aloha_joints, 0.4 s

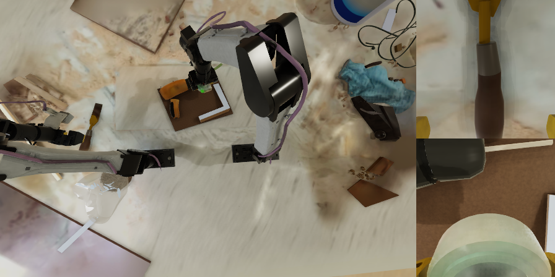R joints 33 126 84 -48 0 14, 335 -17 100, 1 0 -100, 33 -94 0, 65. L joints 71 123 78 -45 0 87, 127 594 90, 1 0 -100, -28 -96 0, 78. Camera 52 -3 674, 4 -4 -100, -6 -100 4
[1.231, 2.154, 1.365, -0.778, 0.004, 1.519, 0.82, 0.574, 2.193, 1.472, -0.840, 0.003, 0.243, 0.69]

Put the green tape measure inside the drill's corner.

[1.230, 2.223, 1.321, -0.666, 0.004, 1.509, 0.60, 0.572, 2.255, 1.428, -0.745, 0.005, 0.234, 0.26]
